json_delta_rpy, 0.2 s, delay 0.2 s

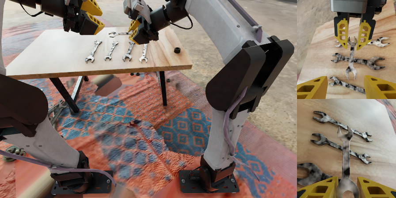R 382 50 363, 19 84 -50, 87 9 48, 20. L 342 138 423, 48 -74 -47, -84 -23 -49, 41. Camera -88 -3 554, 66 -1 -75, -1 -100 1

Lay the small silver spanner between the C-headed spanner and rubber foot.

{"right": {"position": {"x": -2.6, "y": -20.0, "z": -1.8}, "rotation": {"roll": 2.2, "pitch": 4.4, "yaw": -15.2}, "grip": 0.00}, "left": {"position": {"x": -10.5, "y": 63.8, "z": -12.0}, "rotation": {"roll": -3.1, "pitch": 7.5, "yaw": 15.9}, "grip": 0.45}}
